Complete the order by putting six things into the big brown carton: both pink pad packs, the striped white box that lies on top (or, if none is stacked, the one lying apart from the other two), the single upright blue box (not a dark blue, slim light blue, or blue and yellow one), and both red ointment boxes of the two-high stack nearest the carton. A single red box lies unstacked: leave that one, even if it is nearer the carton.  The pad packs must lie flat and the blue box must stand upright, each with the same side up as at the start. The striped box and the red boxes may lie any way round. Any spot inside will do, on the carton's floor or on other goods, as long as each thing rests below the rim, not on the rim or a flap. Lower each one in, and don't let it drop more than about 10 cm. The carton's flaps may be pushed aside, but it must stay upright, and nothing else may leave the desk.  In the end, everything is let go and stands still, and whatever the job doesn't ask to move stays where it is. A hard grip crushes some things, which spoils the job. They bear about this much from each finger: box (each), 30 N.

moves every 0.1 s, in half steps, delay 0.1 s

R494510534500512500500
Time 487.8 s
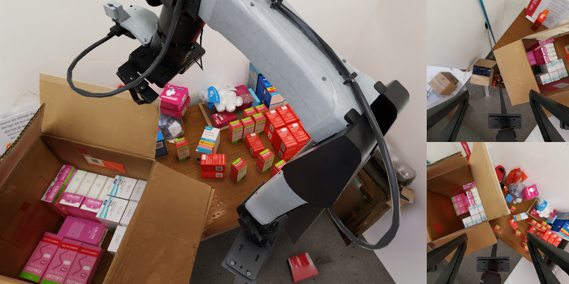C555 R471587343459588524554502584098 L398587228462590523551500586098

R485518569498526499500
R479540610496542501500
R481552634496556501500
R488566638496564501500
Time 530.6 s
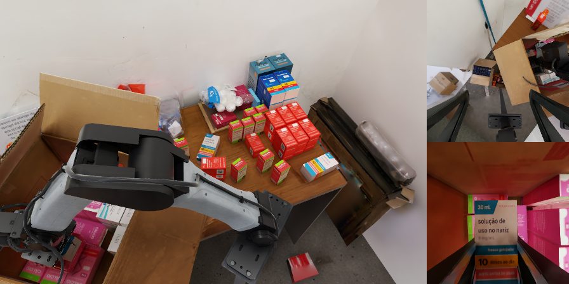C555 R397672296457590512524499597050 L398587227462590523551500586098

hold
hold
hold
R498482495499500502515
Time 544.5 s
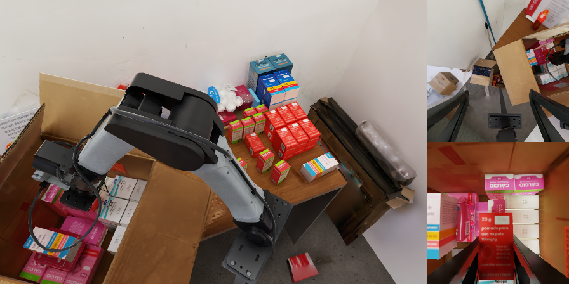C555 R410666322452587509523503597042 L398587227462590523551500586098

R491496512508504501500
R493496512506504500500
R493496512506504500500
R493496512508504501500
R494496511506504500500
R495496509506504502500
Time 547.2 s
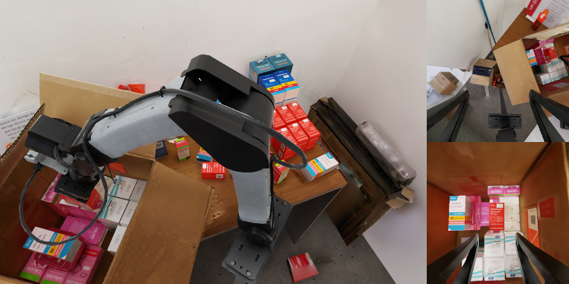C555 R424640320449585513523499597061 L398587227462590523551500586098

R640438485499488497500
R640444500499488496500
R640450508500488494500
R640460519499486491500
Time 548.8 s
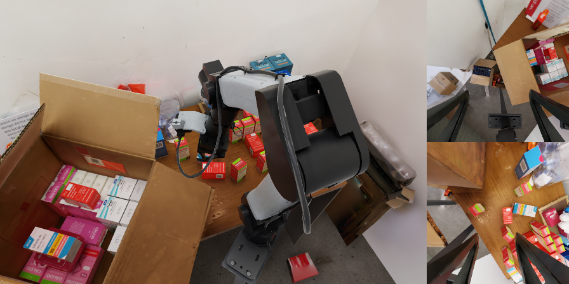C555 R492653351473596505509497600061 L398587227462590523551500586098

R536636535491484488500
R536630530491486488500
R535622526491488490500
R527602518494492494500
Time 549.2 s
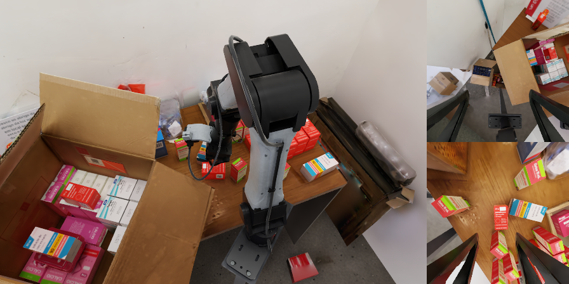C555 R496676360478597501504499600061 L398587227462590523551500586098

R517582517498494495500
R508554513
R506540506
R505520504
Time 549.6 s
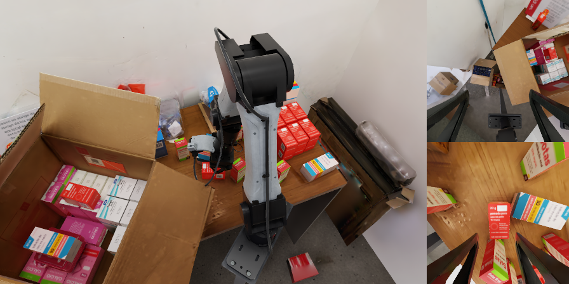C555 R498690362480598499502501600061 L398587227462590523551500586098

R504510501
R503502503
R503502503
R503502503
R503502503
R504500501
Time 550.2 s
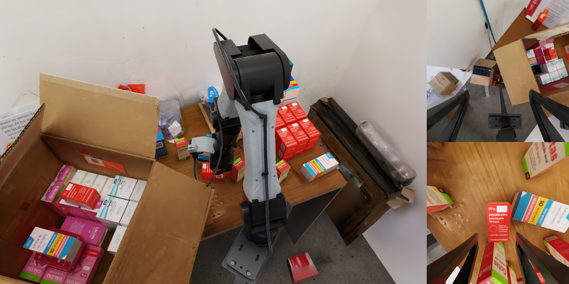C555 R498692362481598499501501600061 L398587227462590523551500586098

R504500499
hold
hold
hold
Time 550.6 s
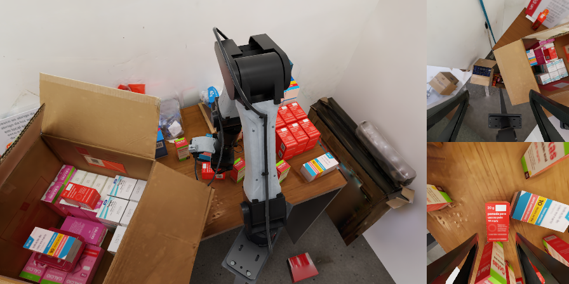C555 R499692362481598500501500600061 L398587227462590523551500586098

hold
R500518500
R501536498
R499548496
R498548493
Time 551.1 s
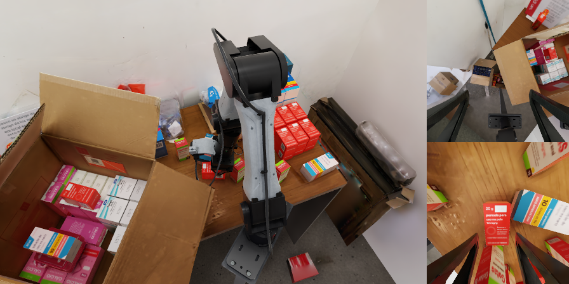C555 R499696363481598500501501600061 L398587227462590523551500586098

R496538494
R495530496
R494516498
R494506500
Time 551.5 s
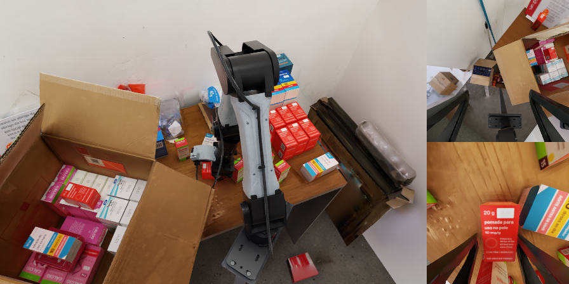C555 R499703362481598499501501600061 L398587227462590523551500586098

R494500500
R496500501
R494500498
R494500498
R496500499
hold
R499500497498500499495
R499500497498500499495
R499500497498500499493
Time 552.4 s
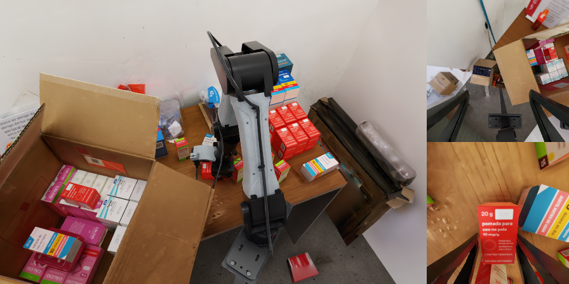C555 R499703362481598499501501600058 L398587227462590523551500586098

R498500499500500500493
R498500499500500500493
R499500497498500499493
R499500497498500499493
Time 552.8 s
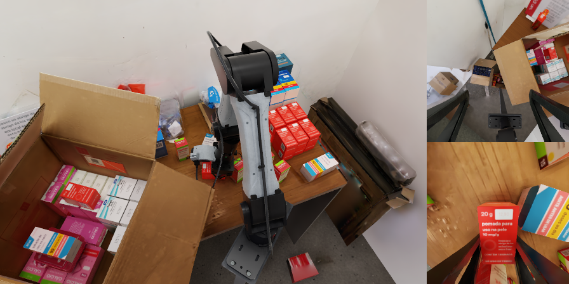C555 R499703362481598499501501600046 L398587227462590523551500586098

R500500500500500500493
R501502498500500500493
R501502498500500500493
R501502496500500500495
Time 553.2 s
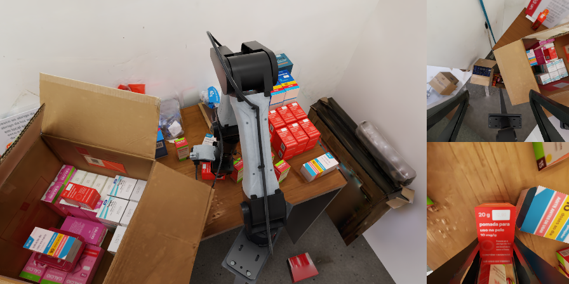C555 R499703363481598500501501600042 L398587227462590523551500586098

R501502496498500499495
R501502496498500499506
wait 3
R499492504502500501500
R498482512506500500500
R496446511506500500500
R497408509506500500500
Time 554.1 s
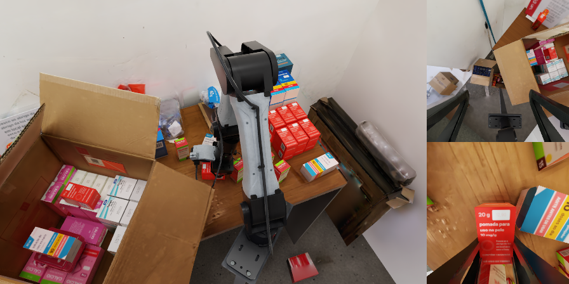C555 R499702362481598499501502600042 L398587227462590523551500586098

R496362516512500502500
R496338518516500504500
R498336499514502503500
R498338489512502502500
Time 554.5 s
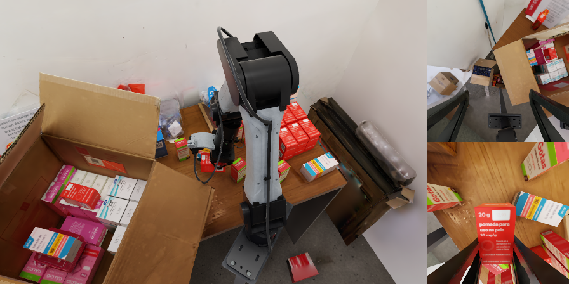C555 R499679359481598496501504600042 L398587227462590523551500586098

R497342478515504501500
R496342475516506502500
R496342469519508501500
R497344467519510501500
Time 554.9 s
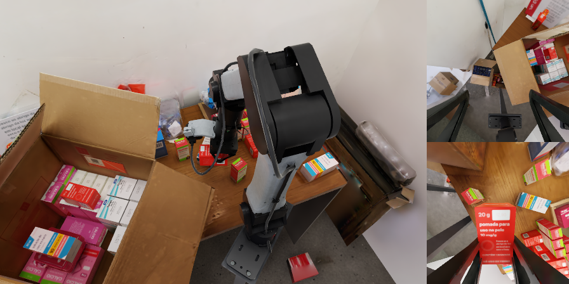C555 R499658351482598495502505600042 L398587227462590523551500586098

R488348462516512502500
R482352457516512502500
R458364451516514504500
R441372447516516504500
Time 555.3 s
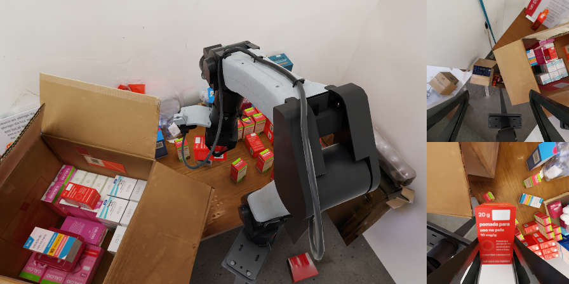C555 R497635340483599497504504600042 L398587227462590523551500586098

R415404446508520501500
R400432449503524499500
R381458452500528500500
R371472457504532501500
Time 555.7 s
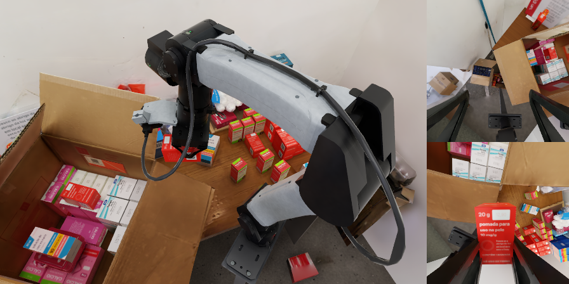C555 R478620328485599498502503600042 L398587227462590523551500586098

R366478458505532504500
R363478461508532507500
R365494462508530507500
R367510462507528509500
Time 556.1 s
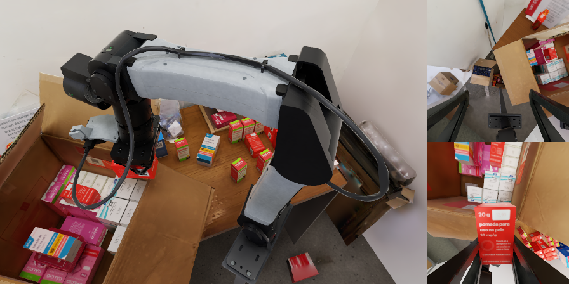C555 R457620319485599498508503600042 L398587227462590523551500586098

R391552471506526506500
R416584480506526506500
R454606492505522504500
R487624495503518497500
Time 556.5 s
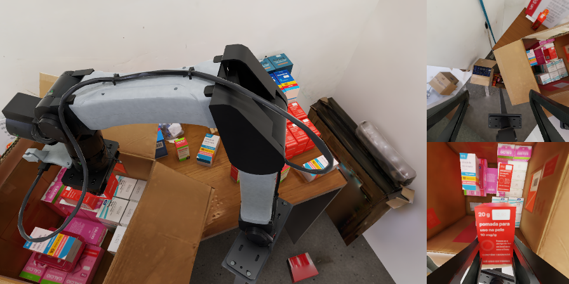C555 R436634312479598502518502598042 L398587227462590523551500586098

R504610499504514495500
R508590501504510495500
R508566503505508498500
R505556504505506498500
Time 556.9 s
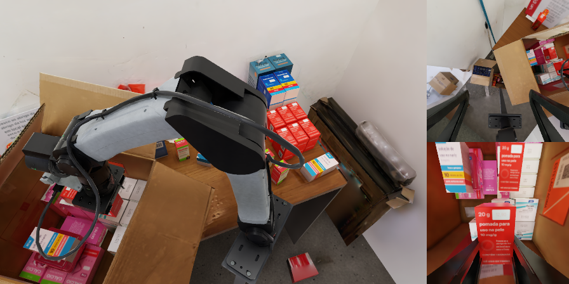C555 R435650312481598502522502597042 L398587227462590523551500586098

R507550505505504498500
R506550506
R508544507
R510538508
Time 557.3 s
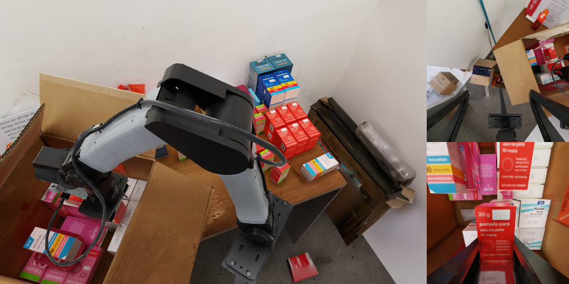C555 R435659311482598503524502597042 L398587227462590523551500586098

R511522506
R508508507
R506500506
R506500506
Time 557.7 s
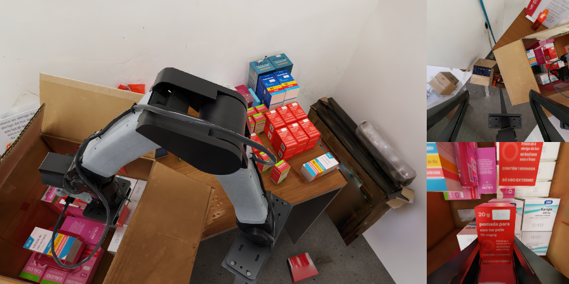C555 R435662311483598502524502597042 L398587227462590523551500586098

R505500508
R506500506
R506500506
R508500507
R508500507
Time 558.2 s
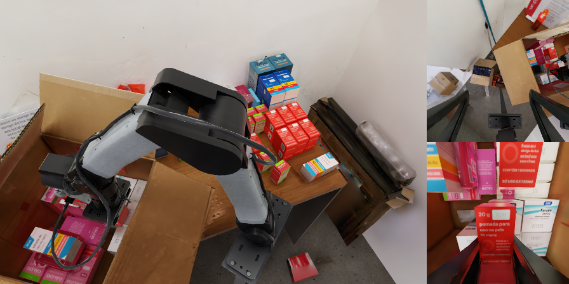C555 R435662311482598504524501597042 L398587227462590523551500586098

R506498506
R505500504
R503500503
R503498503
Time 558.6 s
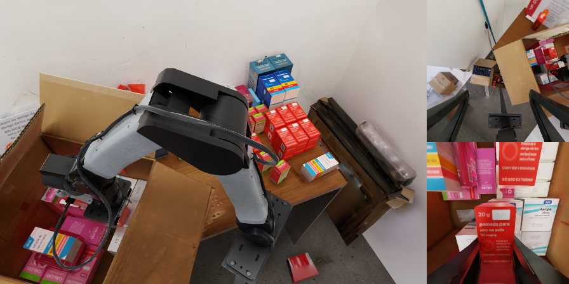C555 R435662311482598504524500597042 L398587227462590523551500586098

hold
R491480501500500506530
R478460501500498513530
R475458497499498515515
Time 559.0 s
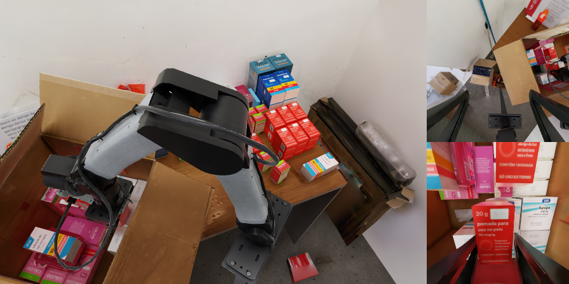C555 R436663312483598506524499597063 L398587227462590523551500586098

R474462495497496514500
R485432495498496512500
R495396492496494511500
R500348489498492518500
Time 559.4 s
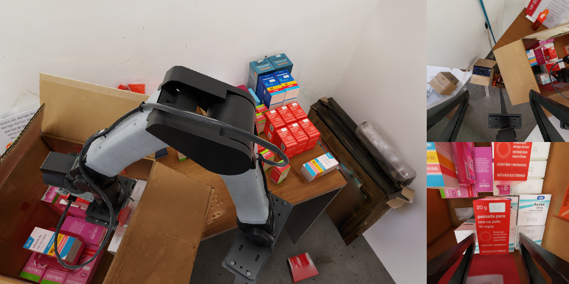C555 R439659312485599506524498597071 L398587227462590523551500586098

R496318488497488526500
R512316490499482527500
R529326491499478525500
R565388515496474522500
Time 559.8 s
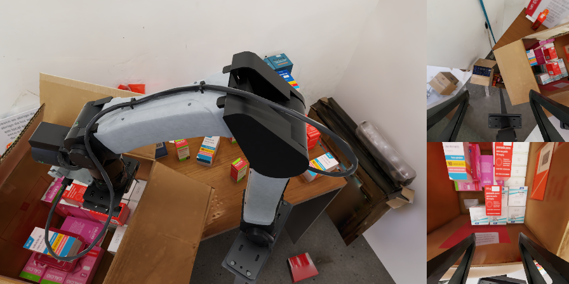C555 R448632311482598507520497598071 L398587227462590523551500586098

R591442537497472520500
R608496554496468518500
R605528555496462516500
R592534552496460516500
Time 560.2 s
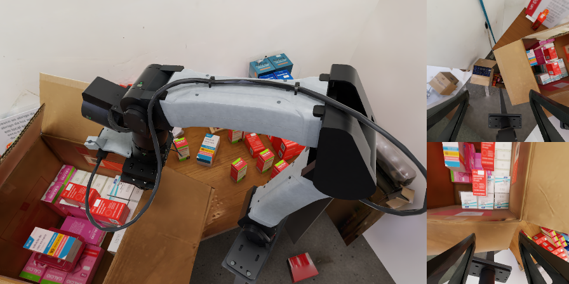C555 R465628321476597508518496598071 L398587227462590523551500586098

R578530548499456519500
R566534545496456518500
R559542547492454516500
R546546559492452521500
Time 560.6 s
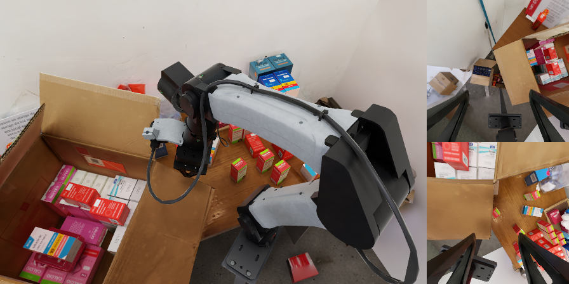C555 R487637334475597504511499599071 L398587227462590523551500586098

R535548572495450526500
R503552592500448530500
R474558607501446532500
R429552614503450533500
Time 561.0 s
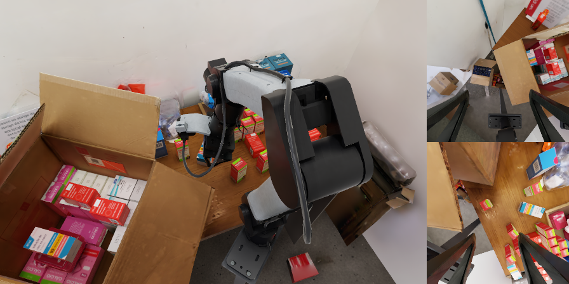C555 R494649345472596494498505600071 L398587227462590523551500586098

R396538622507456534500
R370530617507466534500
R355528605502472530500
R349530598500476530500
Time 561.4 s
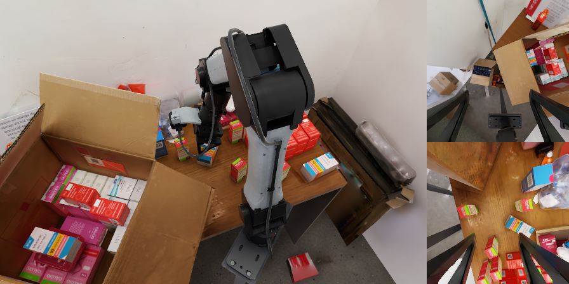C555 R483661363467594488479505598071 L398587227462590523551500586098

R347530600501478528500
R354532596499480527500
R359530589497480525500
R384534566496484524500
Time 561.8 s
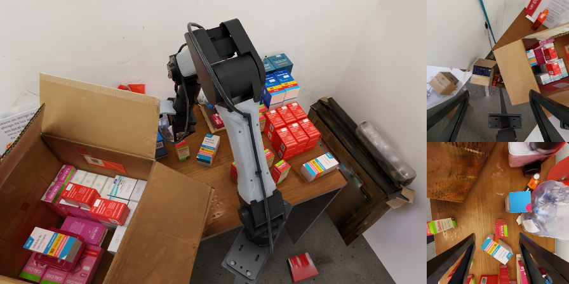C555 R463669379464592484467503594071 L398587227462590523551500586098

R403540545496488522500
R430534522497492520500
R445528510498494518500
R455508507498494518500
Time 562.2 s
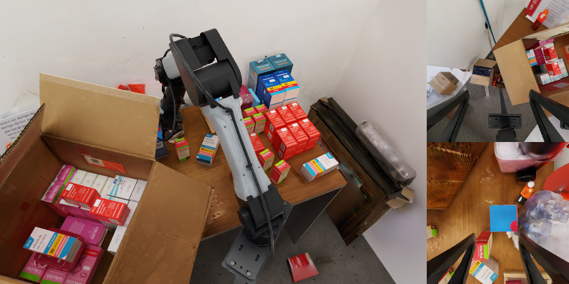C555 R453679385463591482463504593071 L398587227462590523551500586098

R459496506498496518500
R461490507498496518500
R461488507498496518500
R463488508498496518500
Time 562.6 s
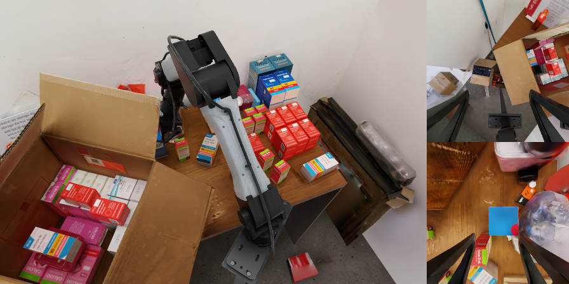C555 R453680385463591481462504593071 L398587227462590523551500586098

R463488508498496518500
R470492502497496514500
R477496498498498512500
R486498497497498508500
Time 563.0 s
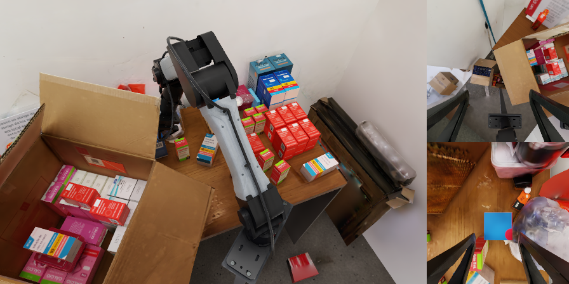C555 R449679386458589481462502592071 L398587227462590523551500586098

R494498498
hold
hold
hold
